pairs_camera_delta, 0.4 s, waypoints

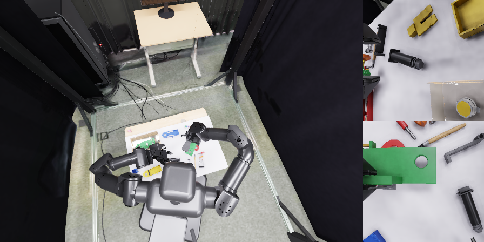R 74 161 1184, -1 39 92, -91 -39 15, 12. L -86 291 1156, 60 31 73, -9 -89 45, 46. Camera 1294, 2 -38 -92

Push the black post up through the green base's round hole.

R: position x=+0 y=+0 z=+0 grip=-12 | L: position x=+18 y=+7 z=+8 rotation rx=+4.2 ry=+4.6 rz=+8.2 grip=-1
